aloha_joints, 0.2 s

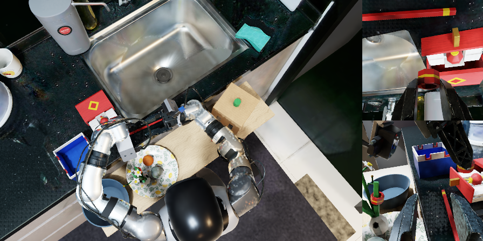R joints -52 -18 32 41 48 -1 70, 315 61 80, -7 100 4, 100 7 -7, 37. L joints -105 60 -88 14 22 -46 -65, 361 144 93, 48 4 -88, -5 100 2, 23. Camera 4 45 1070, 29 -10 -95, -33 -95 0
[-1.826, 1.052, -1.534, 0.237, 0.381, -0.809, -1.141, 0.29, -0.907, -0.311, 0.559, 0.712, 0.831, -0.019, 1.224, 0.48]

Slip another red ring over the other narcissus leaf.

[-1.854, 1.020, -1.518, 0.209, 0.341, -0.797, -1.161, 0.00, -0.924, -0.324, 0.536, 0.739, 0.829, -0.039, 1.192, 0.48]
